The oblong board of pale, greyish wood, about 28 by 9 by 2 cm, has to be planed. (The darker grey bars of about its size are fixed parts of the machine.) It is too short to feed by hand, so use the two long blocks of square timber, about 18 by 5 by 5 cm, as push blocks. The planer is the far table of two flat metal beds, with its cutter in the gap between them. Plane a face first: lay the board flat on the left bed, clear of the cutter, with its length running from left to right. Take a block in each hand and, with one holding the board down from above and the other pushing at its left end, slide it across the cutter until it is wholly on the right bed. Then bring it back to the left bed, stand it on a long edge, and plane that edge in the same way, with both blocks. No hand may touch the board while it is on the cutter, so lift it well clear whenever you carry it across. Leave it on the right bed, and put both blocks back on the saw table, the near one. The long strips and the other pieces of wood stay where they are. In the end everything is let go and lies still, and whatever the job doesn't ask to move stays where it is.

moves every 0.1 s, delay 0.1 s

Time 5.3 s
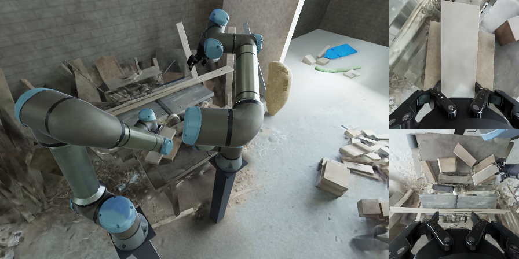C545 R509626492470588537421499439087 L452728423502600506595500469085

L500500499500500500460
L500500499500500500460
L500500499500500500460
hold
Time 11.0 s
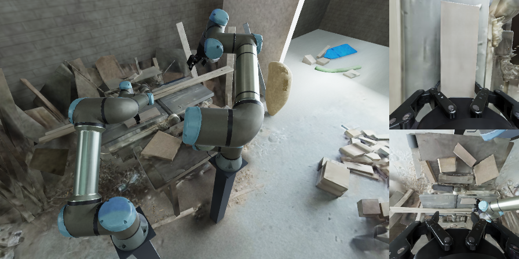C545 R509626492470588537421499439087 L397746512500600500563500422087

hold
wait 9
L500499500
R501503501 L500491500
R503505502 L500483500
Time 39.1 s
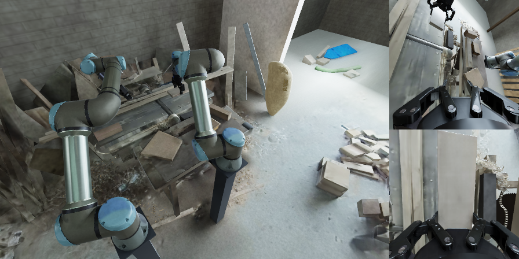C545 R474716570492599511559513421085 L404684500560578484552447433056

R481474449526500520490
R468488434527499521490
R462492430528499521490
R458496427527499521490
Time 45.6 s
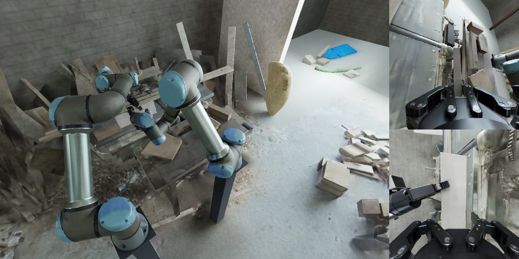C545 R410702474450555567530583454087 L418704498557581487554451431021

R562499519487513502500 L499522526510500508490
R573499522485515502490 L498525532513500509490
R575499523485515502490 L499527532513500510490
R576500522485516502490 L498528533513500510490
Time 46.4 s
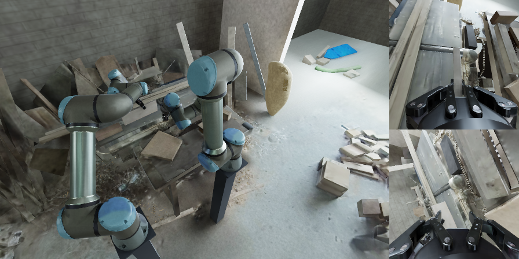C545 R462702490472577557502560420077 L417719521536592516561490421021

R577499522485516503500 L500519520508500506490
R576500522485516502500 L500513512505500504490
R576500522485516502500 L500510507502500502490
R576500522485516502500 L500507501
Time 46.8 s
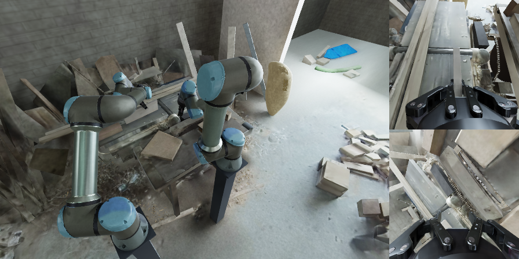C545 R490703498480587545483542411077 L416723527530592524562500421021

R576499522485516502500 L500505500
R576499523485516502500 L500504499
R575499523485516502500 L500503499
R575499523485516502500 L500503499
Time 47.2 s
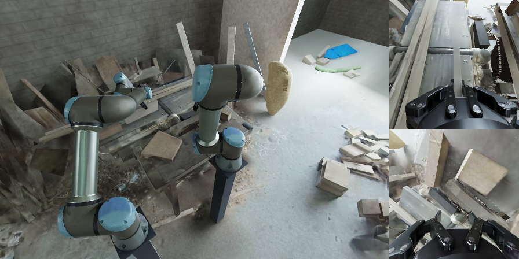C545 R518703506486594531463524410077 L417724527530592524562500421021

R574499522485516502500 L500503499
R569503520486515502500 L500503500
R564507518487514502500 L500502500
R549516514490510502500
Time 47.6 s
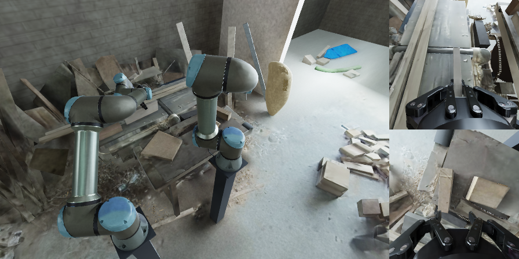C545 R544704514488598516446507416077 L417725527530592523562499421021

R537521511493508501500
R519519505496504500500
R511513503498502500500
R503505501
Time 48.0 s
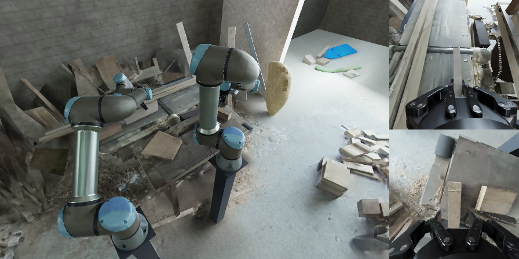C545 R553710516488599509440500420077 L417725527530592523562499421021

R502502501
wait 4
L499503500
L499506499500501500490
L499511499500502500490
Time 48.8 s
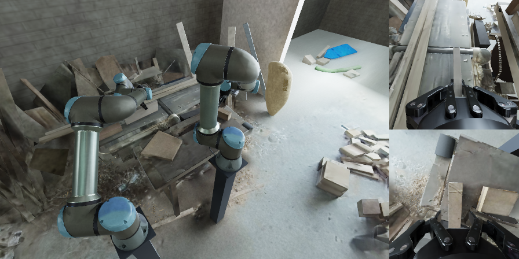C545 R554710517488599510440500420077 L416725527531592523562499421021

L499514499500503500490
L499512499
L499507499
L500503500500500500519
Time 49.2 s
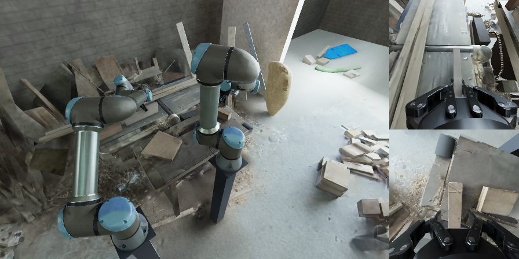C545 R554710517488599510440500420077 L416728527531592523559500420021

L500503499500500500519
L500502500500500500519
L500502500500500500513
hold
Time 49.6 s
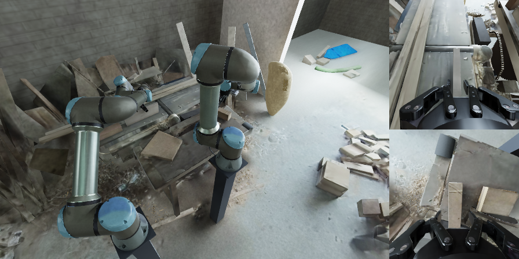C545 R554710517488599510440500420077 L416729527531592523559500420040

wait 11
L500495500
L500490500
L500474499
L499460500
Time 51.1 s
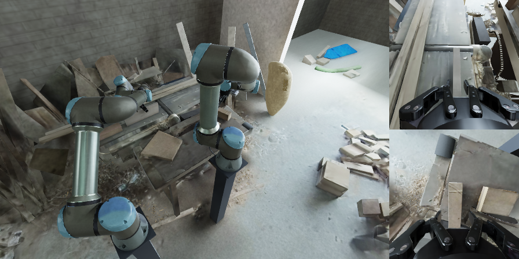C545 R554710517488599509440500420077 L416727526531592522559499420040

L491458494
L484465489
L468479475501500501540
L457488466500499501540
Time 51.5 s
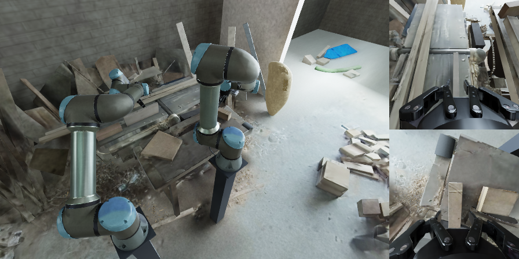C545 R554710517488599509440500420077 L411715522531592522559499420040

L444495456500499501540
L440495454500499500536
L438496452501499500524
L438496452501499500512
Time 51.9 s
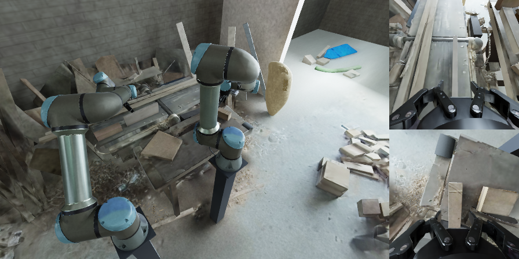C545 R554710517488599509440500420077 L390715505530593522561499420087

L439496453
L440496453
L447503458
L453509463500499500500
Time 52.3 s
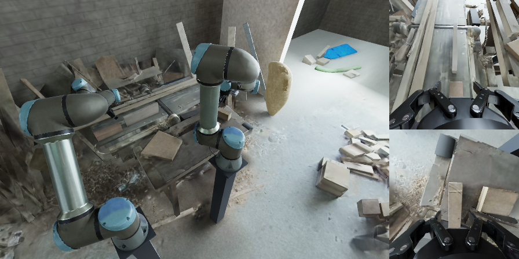C545 R554710517488599509440500420077 L368715488530593523561500421087

L468519475
L477525482
L490525492
L494521495
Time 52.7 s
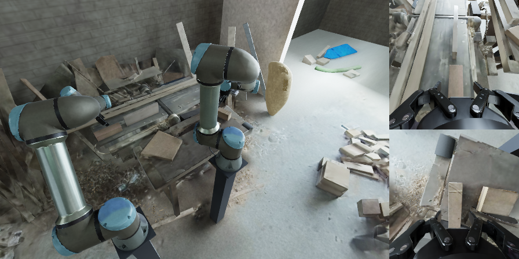C545 R554710517488599509440500420077 L358723481530593523562500421087

L499511499
L500506499
hold
hold
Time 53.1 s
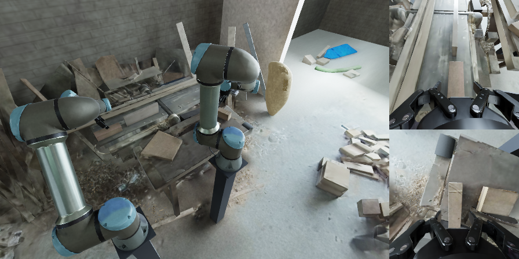C545 R554711517488599510440500420077 L358726481530593523562500421087

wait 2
R500503500 L500503500
R500506500 L499505500
R500518499 L498517499500501500500
R500527499 L498526499
R500533499 L498533499
R500532500 L499532500
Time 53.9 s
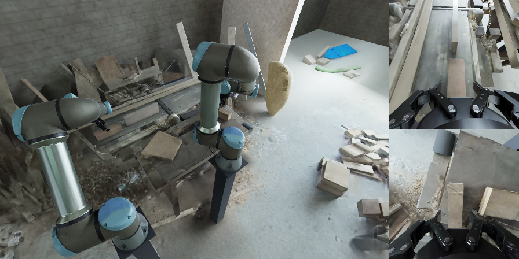C545 R554719516488599510440500420077 L357734480530593523561500421087

R500526499 L499525499
R500520499 L500519499
R500510500 L500510499
R500505500 L500506500
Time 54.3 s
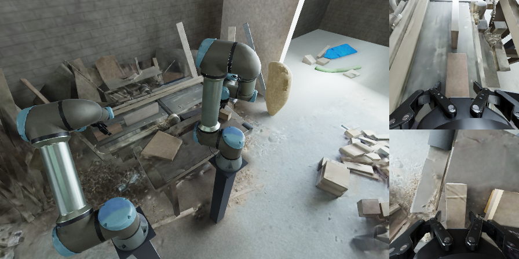C545 R554726516488599510440500420077 L357742480530593523561500421087

R500501500500500500460 L500501500500500500460
R500501500500500500460 L500500500500500500460
R500500500500500500460 L500499500500500500460
R500499500500500500460 L500498500500500500460
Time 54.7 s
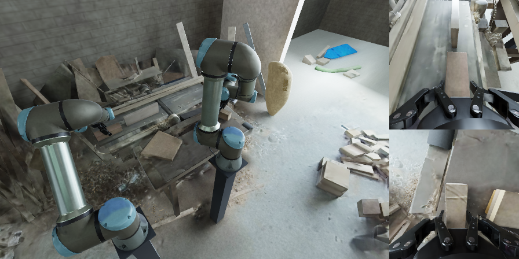C545 R554727516488599510440500420047 L357742480530593523561500421058

R500498500500500500460 L500497500500500500460
R500498500500500500460 L500497500500500500460
R500498501500500500460 L499497501500500501460
R500498501 L499496501
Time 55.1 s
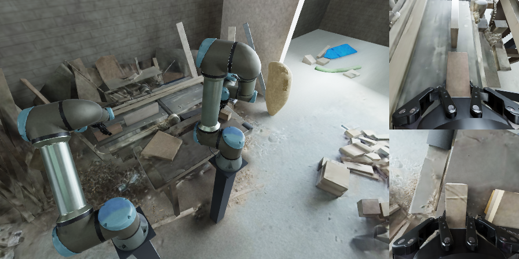C545 R554726516488599509440500420047 L357742480530593522561499421057

R501487502 L499494501
R500478501 L500491501
R496462502500499499490 L501491502
R490454501500498499490 L502492503
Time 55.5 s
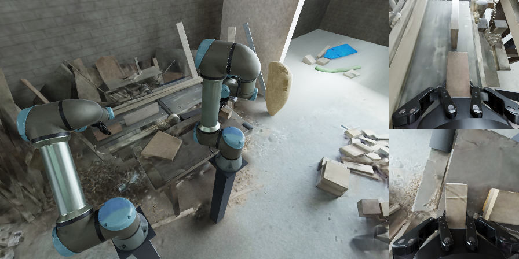C545 R554720516488599509440500420047 L357740480529593522561500421057

R472453504501492499490 L506494506
R458461504501488499490 L509495509
R438476506500483498490 L510496509
R429486506500481497490 L508497508
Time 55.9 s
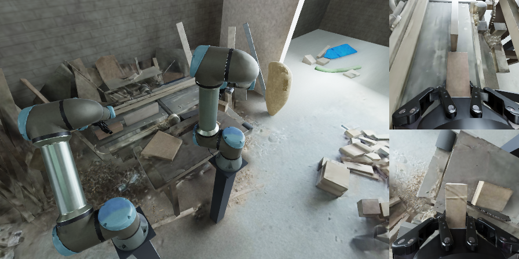C545 R540705517488599508451501413047 L360739482530593522561500421057

R422496506500479497490 L504498505
R422498506500478498490 L502499503
R422500507500478498490
R421500507500478497490
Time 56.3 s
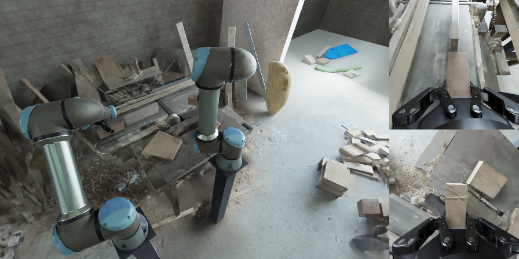C545 R511704520489599505477502403047 L361739483529593522561500421057

R421500507500479497490
R421500506500479497490
R421500506500479498490
R421501506500478497490
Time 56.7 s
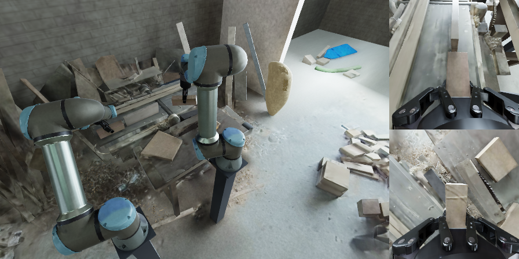C545 R483704522492600503504503400047 L361739483529593523561500421057

R421500507500478497490
R421501506500478497490
R422500506500479498490
R421501506500479498490
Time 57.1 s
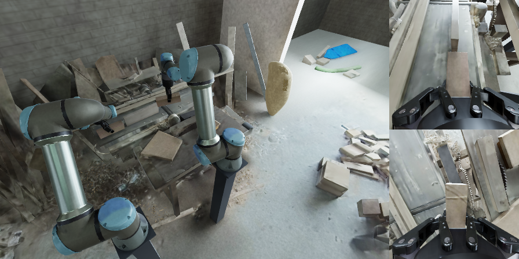C545 R454704525495600501531502405047 L361739483529593523561500421057

R423501506500479497490
R426503505500479497490
R438510504500483498490
R448517504500486498490
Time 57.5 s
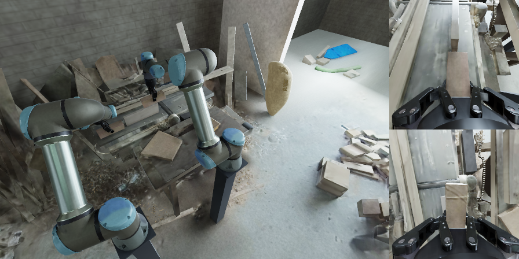C545 R427705527498600500554501416047 L361739483529593523561500421057

R467518502500491499490
R479513501500494499490
R492507500
R495503500
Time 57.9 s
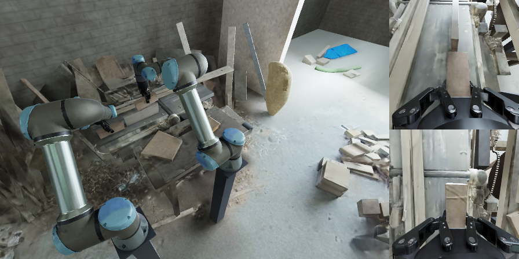C545 R418710528499600500561500421047 L361739483529593523561500421057

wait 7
L500499501
R499501501
R499504502 L502499504
R499506503 L503500505
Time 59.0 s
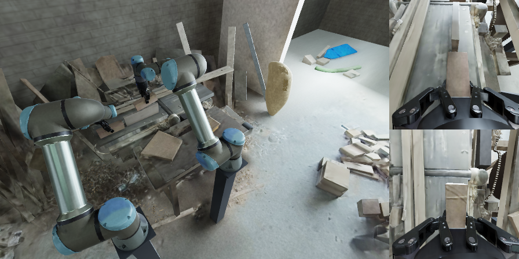C545 R417710528499600500561500421047 L361739484529593523561500421057

R500508503500501500490 L504499507
R500509502 L504499507
R500508502 L505499507
R501507501 L505500506
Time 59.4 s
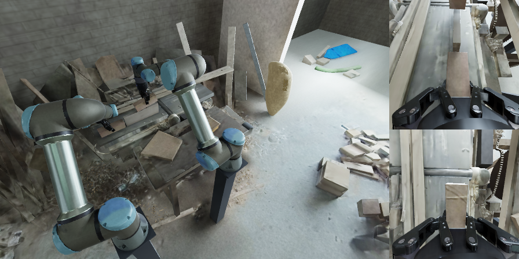C545 R417713529499600500561500421047 L363738486529593523561500421057

R502505501501501498490 L505500504
R502503501502501497490 L505500503
R502502501503500496490 L504500503
R501501501503500497490 L504499503
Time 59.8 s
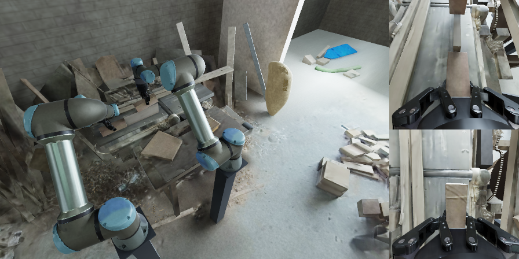C545 R417714529502600502560500420047 L364738488529593522561500421057

R505501503502500497490 L507499506
R508501506 L510499508
R516500512501500498490 L516499514
R521500517 L520500516
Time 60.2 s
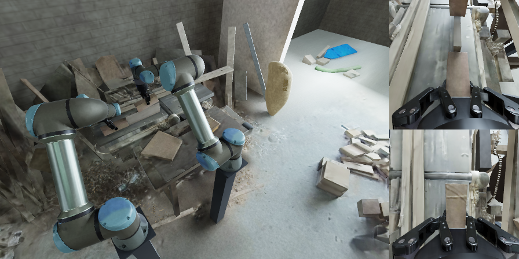C545 R420715531505600504561500420047 L368738490529593522561500421057

R526500520502500498490 L525500520
R528499521502500498490 L527500521
R530499522502500498490 L529500523
R529499522502500498490 L529499523
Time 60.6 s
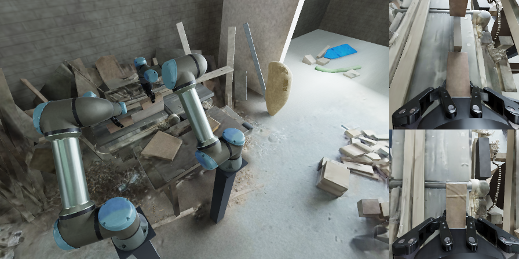C545 R429715538508600506561500421047 L377738498529593522561500421057

R529499523 L529499523
R529499523502500498490 L529499523
R530499523502501498490 L529500523
R529498522502501497490 L528500523
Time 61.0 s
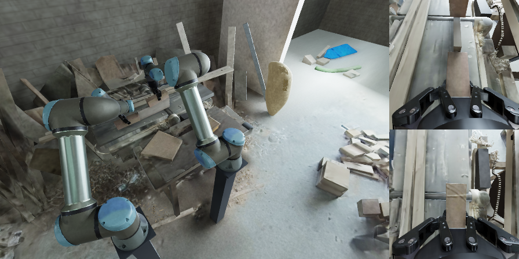C545 R440715546510599508561501421047 L388738506529593523561500421057

R529498522 L529500522
R529498522501500498490 L529500522
R529499523502500498490 L529500522
R529499523502500498490 L529500523
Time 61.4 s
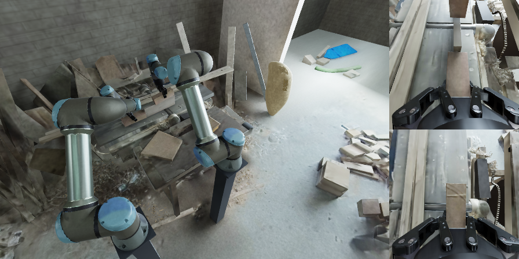C545 R450715554513599510561500420047 L398738514529593523561500421057

R530499522502500498490 L529500523
R530499522 L529500522
R530500522502500498490 L528500522
R529499523 L529500522
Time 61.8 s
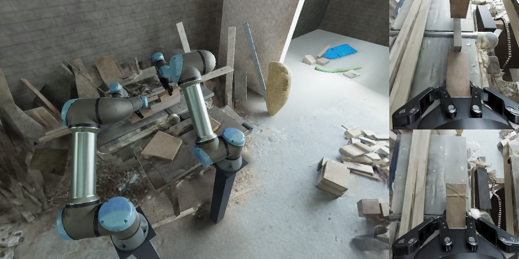C545 R460715562515598512561500421047 L409738523529593523561500421057

R529500523502500498490 L529500522
R529501522502501498490 L529500522
R529500522502501497490 L529500522
R529500522 L529500523
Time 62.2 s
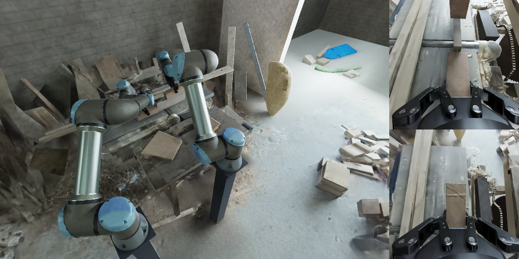C545 R470714570518597514560501420047 L419738531529593523561500421057

R530500523501500498490 L529500522
R530501523502500498490 L529500522
R529500523502500498490 L529500522
R529500522502500498490 L529500523
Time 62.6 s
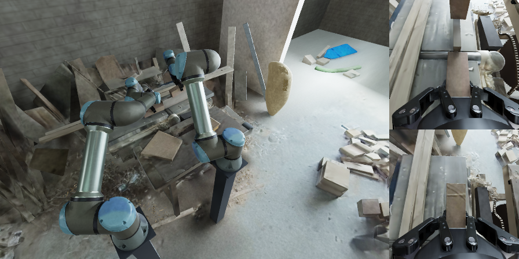C545 R481714578520597516561501420047 L430738539529593523561500421057

R529500522 L528500522
R529500522502500498490 L528501521
R525500519502500498490 L524501518
R521500516502500497490 L521500516
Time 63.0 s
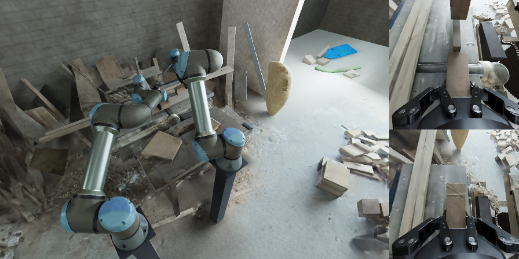C545 R491714586523596518561501421047 L440738547529593523561500421057

R514501511 L513500510
R509501507 L508500506
R504500503 L503500502
R503500501
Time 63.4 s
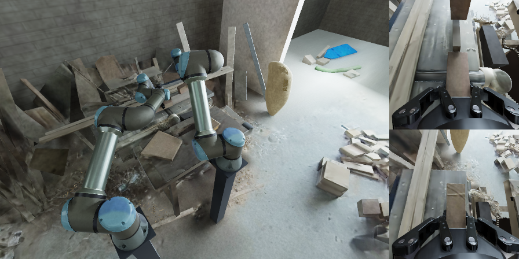C545 R494714589524595519561500421047 L444738550529593523561500421057

hold
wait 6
R500495500 L499500499
R500490500499500501490 L498500498
R501478498498502503490 L494497495
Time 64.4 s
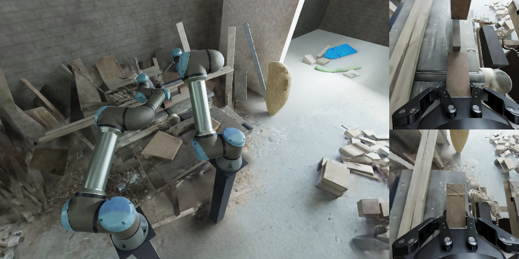C545 R495714589524595519561500421047 L444739549529593522561500421057

R503469497498503504490 L491490494
R513472484499509504490 L491473496
R522481474500513502490 L495460498
R536492456500522502490 L498444498
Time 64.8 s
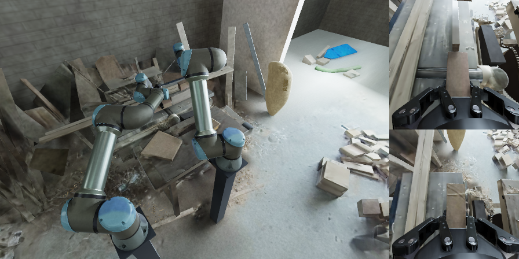C545 R499705584521597514553501415047 L441733548529593522561500421057

R543496449500526502490 L500437497
R550499441500530502490 L503437486
R549499441500530502490 L507442474
R550499440500531502490 L513457452500499499490
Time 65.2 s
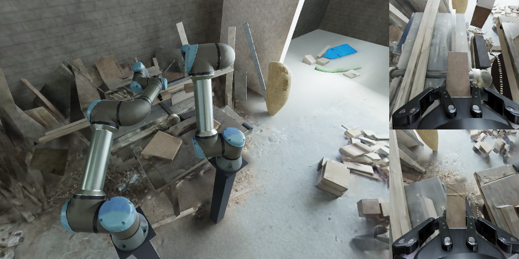C545 R516704563523597506520501402047 L442712543529593522561500421057

R550499440501531503490 L517468440
R550499440501531503490 L520483429
R550499440501530503490 L521489427
R549499441500530502490 L521496425
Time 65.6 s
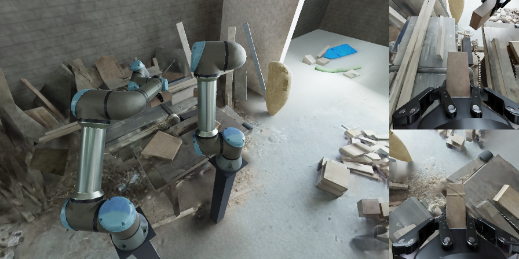C545 R534704541520598498481502402047 L449705519530593522562499421057

R548499442500530502490 L521495425
R543505448500527502490 L522496425
R538510454500523502490 L521496425
R526523468500516501490 L521497425
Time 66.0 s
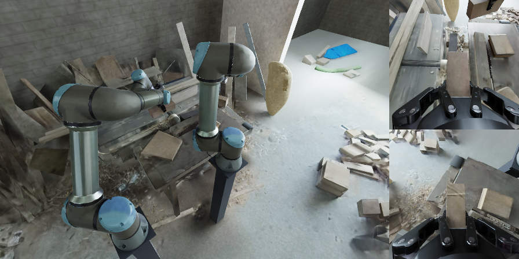C545 R550706521516598492449501414047 L457704491530593522562499421057

R518531478500511501490 L521498425
R508536490500505501490 L521497424
R504534495 L521498424
R500528500 L521497425
